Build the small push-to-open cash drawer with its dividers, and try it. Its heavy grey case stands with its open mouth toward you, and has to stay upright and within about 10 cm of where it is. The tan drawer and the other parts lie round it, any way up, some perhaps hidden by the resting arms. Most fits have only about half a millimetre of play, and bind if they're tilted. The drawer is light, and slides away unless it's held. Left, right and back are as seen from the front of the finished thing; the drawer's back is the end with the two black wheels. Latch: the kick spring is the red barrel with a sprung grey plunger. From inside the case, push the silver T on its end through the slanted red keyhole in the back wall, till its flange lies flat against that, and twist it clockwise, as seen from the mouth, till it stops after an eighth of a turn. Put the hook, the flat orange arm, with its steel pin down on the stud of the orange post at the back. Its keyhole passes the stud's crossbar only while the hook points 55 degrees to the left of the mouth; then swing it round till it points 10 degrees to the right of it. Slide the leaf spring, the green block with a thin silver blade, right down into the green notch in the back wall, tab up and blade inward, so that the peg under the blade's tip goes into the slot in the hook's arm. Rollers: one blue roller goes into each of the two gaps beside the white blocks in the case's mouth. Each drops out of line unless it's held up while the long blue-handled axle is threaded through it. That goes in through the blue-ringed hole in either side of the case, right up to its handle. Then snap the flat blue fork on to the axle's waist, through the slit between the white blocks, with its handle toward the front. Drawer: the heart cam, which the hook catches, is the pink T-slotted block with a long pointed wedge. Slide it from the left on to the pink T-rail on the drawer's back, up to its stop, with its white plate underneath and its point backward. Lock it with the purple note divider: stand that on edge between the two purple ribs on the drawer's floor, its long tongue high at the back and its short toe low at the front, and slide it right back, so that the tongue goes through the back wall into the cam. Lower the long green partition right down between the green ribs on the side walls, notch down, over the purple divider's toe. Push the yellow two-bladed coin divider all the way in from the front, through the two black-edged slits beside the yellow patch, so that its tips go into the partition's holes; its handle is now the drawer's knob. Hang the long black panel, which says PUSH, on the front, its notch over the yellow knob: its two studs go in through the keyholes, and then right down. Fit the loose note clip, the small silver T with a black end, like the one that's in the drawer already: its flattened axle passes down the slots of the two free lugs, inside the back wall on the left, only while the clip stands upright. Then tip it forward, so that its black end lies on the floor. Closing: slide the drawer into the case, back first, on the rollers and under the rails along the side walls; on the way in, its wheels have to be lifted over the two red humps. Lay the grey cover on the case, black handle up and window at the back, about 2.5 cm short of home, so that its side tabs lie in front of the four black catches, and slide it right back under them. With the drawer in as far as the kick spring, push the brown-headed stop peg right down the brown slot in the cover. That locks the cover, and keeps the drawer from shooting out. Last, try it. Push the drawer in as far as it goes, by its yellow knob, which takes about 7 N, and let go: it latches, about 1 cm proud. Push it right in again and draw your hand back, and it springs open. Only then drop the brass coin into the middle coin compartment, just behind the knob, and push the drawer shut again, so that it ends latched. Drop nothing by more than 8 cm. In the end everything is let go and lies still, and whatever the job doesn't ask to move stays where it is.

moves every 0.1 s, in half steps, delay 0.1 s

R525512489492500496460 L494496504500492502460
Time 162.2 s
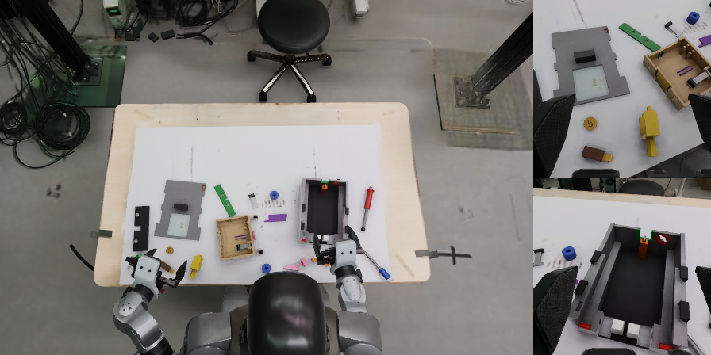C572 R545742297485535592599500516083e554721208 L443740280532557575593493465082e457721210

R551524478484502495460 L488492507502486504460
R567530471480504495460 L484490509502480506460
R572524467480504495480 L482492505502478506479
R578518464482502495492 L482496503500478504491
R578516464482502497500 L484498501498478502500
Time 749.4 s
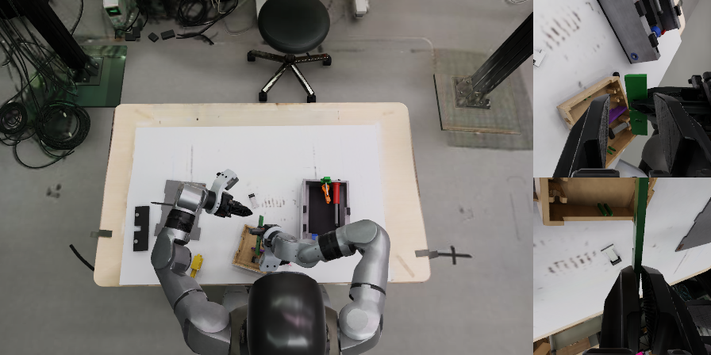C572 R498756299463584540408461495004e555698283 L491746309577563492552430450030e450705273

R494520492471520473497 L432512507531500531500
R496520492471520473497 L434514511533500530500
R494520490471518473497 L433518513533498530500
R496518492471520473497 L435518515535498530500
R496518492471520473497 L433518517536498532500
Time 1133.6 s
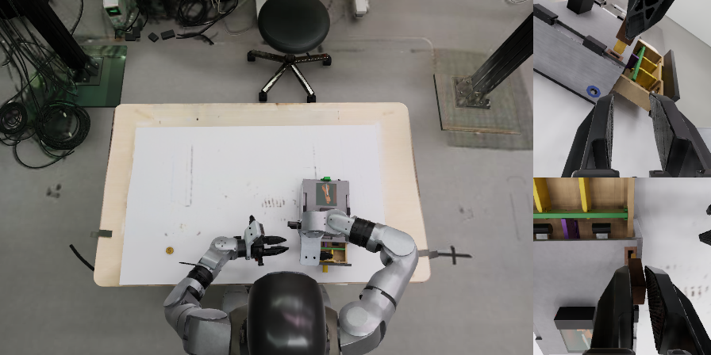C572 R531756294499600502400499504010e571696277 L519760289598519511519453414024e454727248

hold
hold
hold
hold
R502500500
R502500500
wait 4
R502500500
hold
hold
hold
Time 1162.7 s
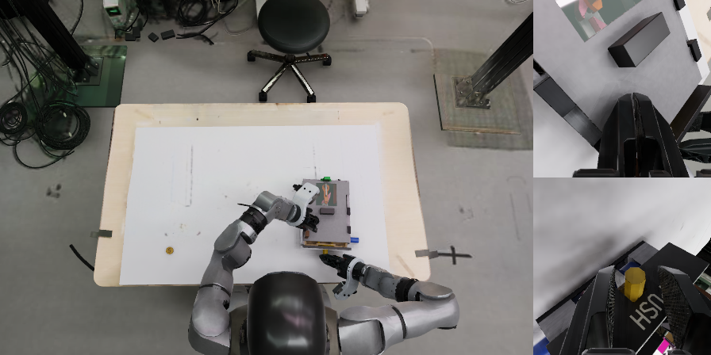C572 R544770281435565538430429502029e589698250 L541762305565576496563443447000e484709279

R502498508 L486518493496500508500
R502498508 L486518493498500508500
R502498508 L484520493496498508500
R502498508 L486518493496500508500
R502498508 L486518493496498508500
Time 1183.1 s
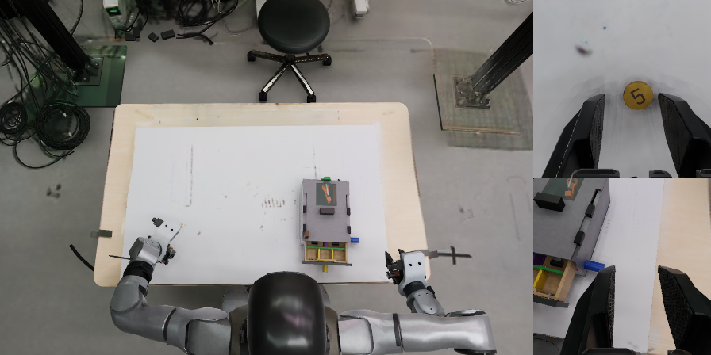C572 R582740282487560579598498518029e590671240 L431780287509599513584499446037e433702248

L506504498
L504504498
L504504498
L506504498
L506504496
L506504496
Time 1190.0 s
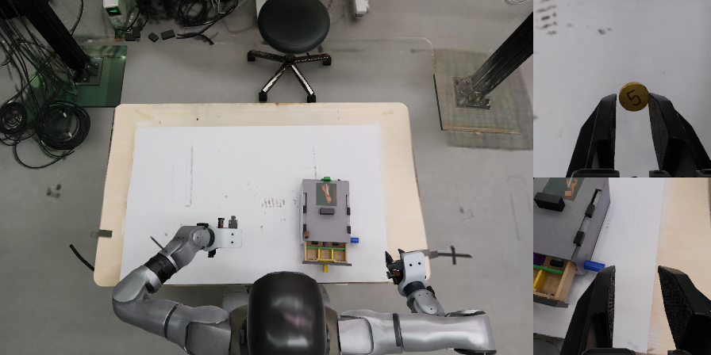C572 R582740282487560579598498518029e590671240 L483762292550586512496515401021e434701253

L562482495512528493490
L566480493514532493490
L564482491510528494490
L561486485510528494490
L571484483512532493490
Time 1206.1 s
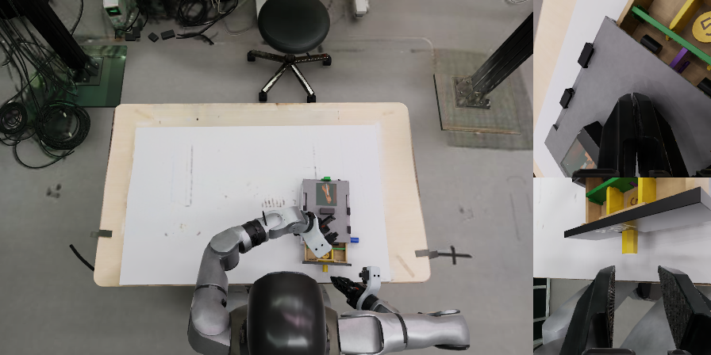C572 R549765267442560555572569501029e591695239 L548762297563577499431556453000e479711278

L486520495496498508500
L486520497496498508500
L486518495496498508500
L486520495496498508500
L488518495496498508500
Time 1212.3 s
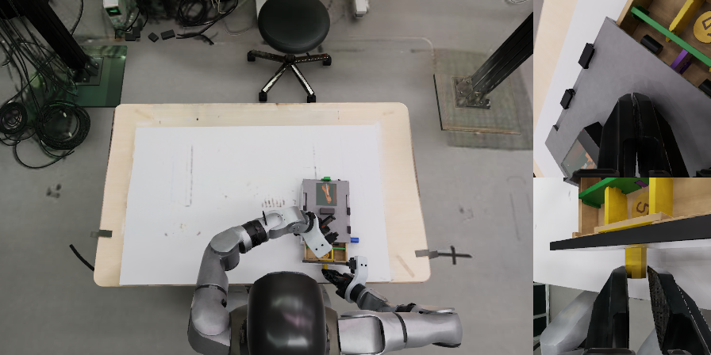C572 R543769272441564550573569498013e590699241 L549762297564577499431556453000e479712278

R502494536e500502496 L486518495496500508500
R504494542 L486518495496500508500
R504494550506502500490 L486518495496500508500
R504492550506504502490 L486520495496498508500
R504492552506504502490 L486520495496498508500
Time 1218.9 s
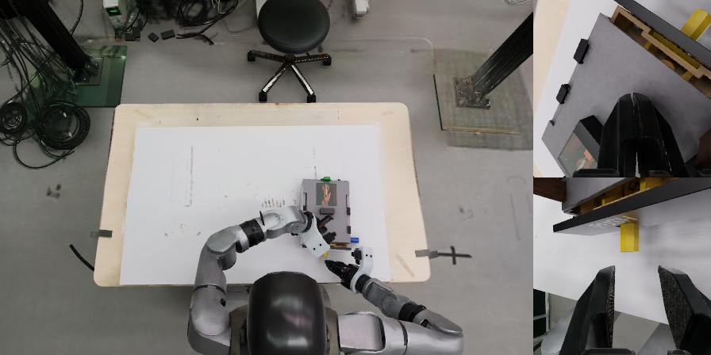C572 R547766277442564550573568498029e590699234 L546760298562579499430554453000e477711278

R504486500 L506474498
R500496504 L506488500
L504492502
L504492502
L504492502
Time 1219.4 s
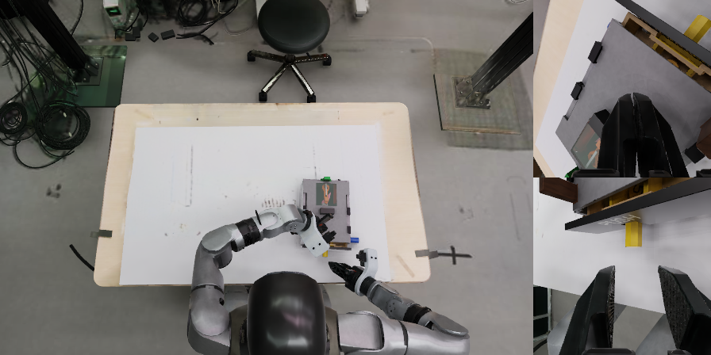C572 R548764276441563551572569498029e591696234 L546757297563578499431555454000e475710279

L502494502
L502494502
L502494502
L502494502
L502494502
L502494502
L502494502
R513478487 L486466503500500498531
R525456477 L470436503498500498531
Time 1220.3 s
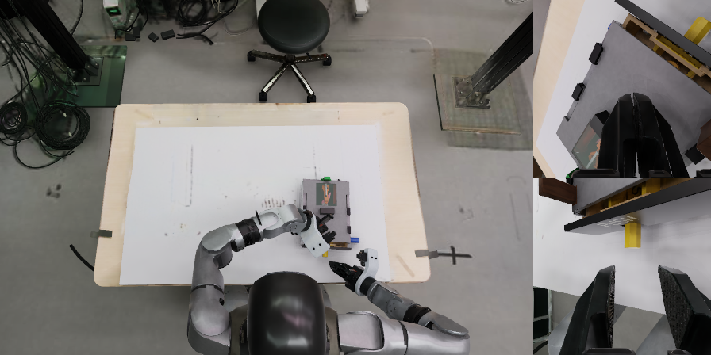C572 R549763276442563551572569498029e591694234 L546756297563578499431555454004e474710279

R527436471 L464414500498500498522
R521428479504500504500 L466404496500502496505
R510450492506502504500 L482434495
R498476502504502506500 L496466494
R492492506504502506500 L504488498
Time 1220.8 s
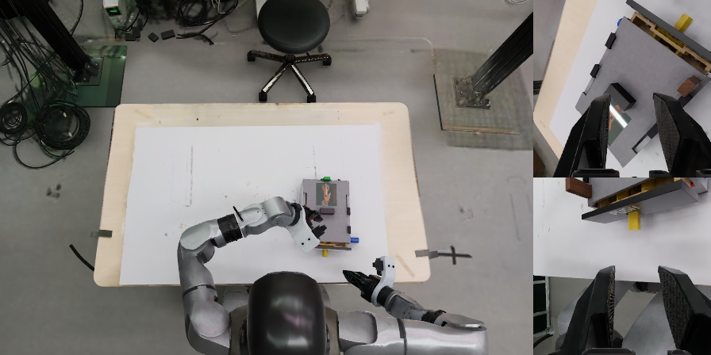C572 R555753270443564551574568498029e592680236 L538742298563577499431555453030e465705280

R496498500 L502492502
L502494504
L502494504
L502494504
L502494504
L500494504
L500496502
hold
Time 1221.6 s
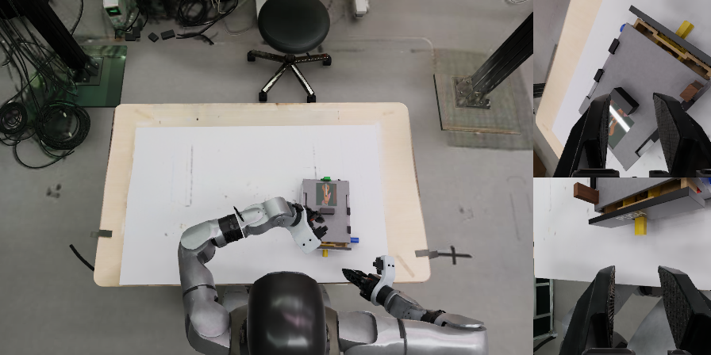C572 R555752271442563552572569498029e592680236 L539741297564577498431556454030e465704280

hold
hold
hold
hold
hold
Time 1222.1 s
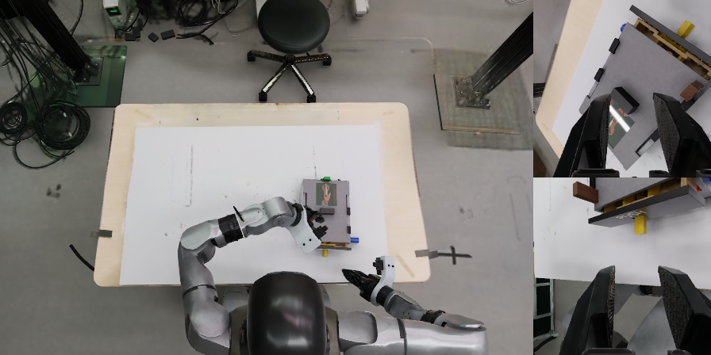C572 R555752271442563552572569498029e592680236 L539741297564577498431556453030e465704280

hold
hold
hold
hold
hold
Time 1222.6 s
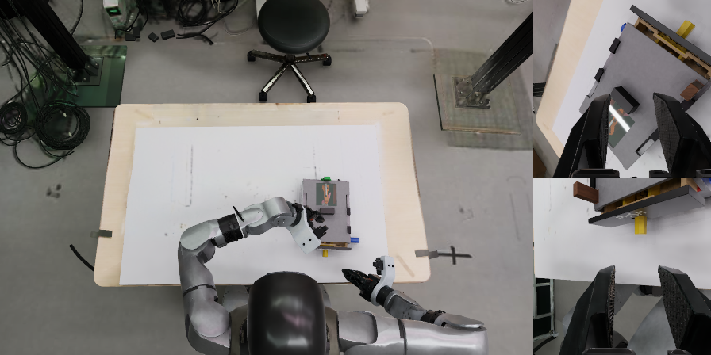C572 R555752271442563552572569498029e592680236 L539741297564577498431556453030e465704280

hold
hold
hold
hold
hold
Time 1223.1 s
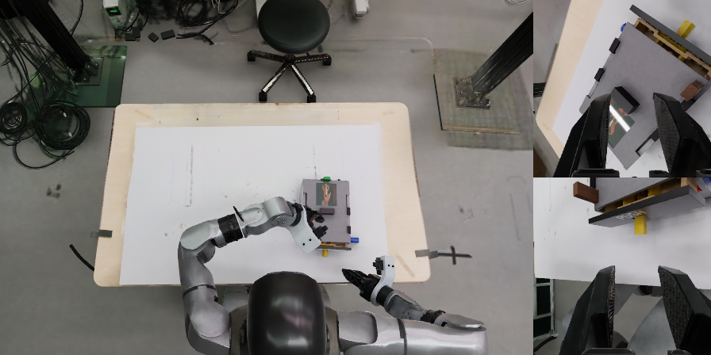C572 R555752271442563552572569498029e592680236 L539741297564577498431556453030e465704280

done
